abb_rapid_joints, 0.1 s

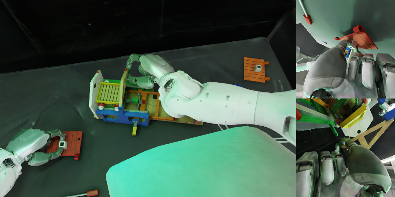R joints 76 -27 -12 81 -75 -35 -24, 556 58 157, 32 69 -65, -95 26 -19, 13, tips -42 -84 195, -42 -105 195, -25 -78 97, -5 -81 92, 14 -86 82. L joints 36 -74 19 85 -98 -16 25, 380 319 42, 4 -44 -90, 99 -13 11, 17, tips -44 81 193, -44 108 194, -27 76 99, -5 78 94, 13 84 84. Camera 159 60 799, 41 -7 -91, -17 -98 0
T_ROB_R: MoveAbsJ [76.4,-26.5,-12.1,80.9,-74.9,-34.8,-23.9], vmax, fine, tool0;
T_ROB_R: g_MoveTo 12.7;
T_ROB_R: Set_thumb [-42.4,-83.8,195.1];
T_ROB_R: Set_index [-41.7,-104.5,195.4];
T_ROB_R: Set_middle [-25.2,-78.0,96.9];
T_ROB_R: Set_ring [-4.7,-80.9,91.5];
T_ROB_R: Set_little [13.6,-86.3,81.7];
T_ROB_L: MoveAbsJ [36.3,-74.1,19.1,84.8,-97.9,-16.2,24.9], vmax, fine, tool0;
T_ROB_L: g_MoveTo 17.2;
T_ROB_L: Set_thumb [-44.0,81.0,193.3];
T_ROB_L: Set_index [-44.3,107.6,193.9];
T_ROB_L: Set_middle [-26.5,76.1,98.6];
T_ROB_L: Set_ring [-5.5,78.4,94.0];
T_ROB_L: Set_little [12.8,84.2,83.9];

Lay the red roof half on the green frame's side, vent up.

T_ROB_R: MoveAbsJ [76.0,-26.2,-12.2,80.3,-75.0,-35.0,-23.5], vmax, fine, tool0;
T_ROB_R: g_MoveTo 0.0;
T_ROB_R: Set_thumb [-42.6,-83.3,195.4];
T_ROB_R: Set_index [-41.6,-104.5,195.3];
T_ROB_R: Set_middle [-25.2,-78.1,96.8];
T_ROB_L: g_MoveTo 1.7;
T_ROB_L: Set_thumb [-44.1,80.8,193.4];
T_ROB_L: Set_index [-44.3,107.7,193.9];
T_ROB_L: Set_little [12.8,84.3,83.8];
